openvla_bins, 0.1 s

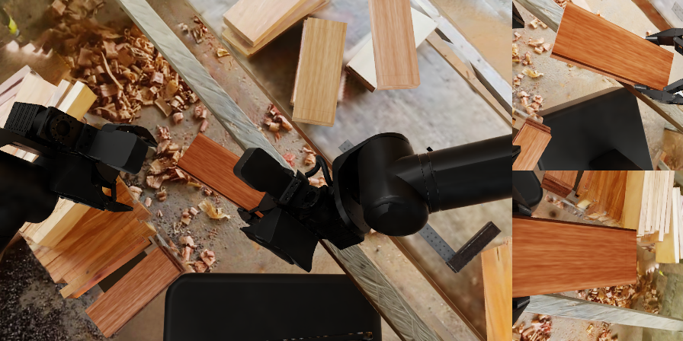R 1 40 838, -48 -12 87, 55 -82 19, 74. L -187 13 810, 48 34 81, -32 93 -21, 105. Camera 1119, 0 -22 -98

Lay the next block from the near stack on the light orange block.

133 119 121 128 133 149 81 121 126 127 128 128 128 255
